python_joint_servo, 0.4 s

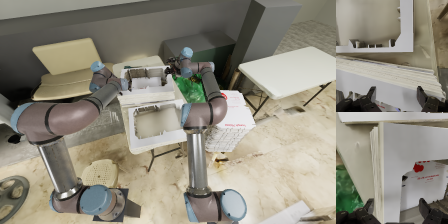R joints 94 -31 32 -110 -69 4, 915 -12 184, 29 38 -88, -13 93 36, 84. L joints 88 -61 84 -126 -108 -15, 730 336 175, 23 -31 -92, -17 92 -35, 77. Camera -74 -39 958, 62 4 -79, 3 -100 -2
right.servo_j([1.633, -0.540, 0.554, -1.918, -1.198, 0.062])
right.gripper.move(0.084)
left.servo_j([1.543, -1.067, 1.458, -2.206, -1.880, -0.270])
left.gripper.move(0.077)

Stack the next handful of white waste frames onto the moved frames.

left.servo_j([1.631, -0.768, 0.922, -1.929, -1.908, -0.142])
